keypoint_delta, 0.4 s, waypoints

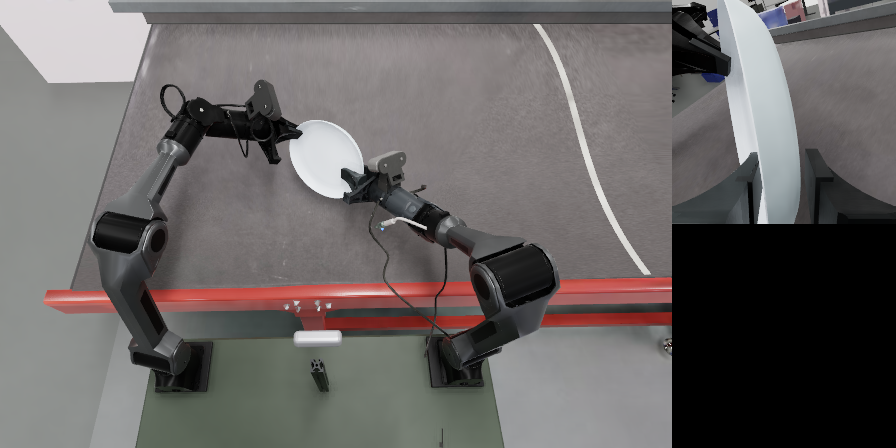R 21 741 532, -65 25 72, 75 33 57, 30. L -95 694 602, 76 55 34, -29 -18 94, 7. Camera 888, -1 88 47, 100 1 0

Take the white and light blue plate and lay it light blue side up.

R496495501519505513474484481 L500499500503502493499499506
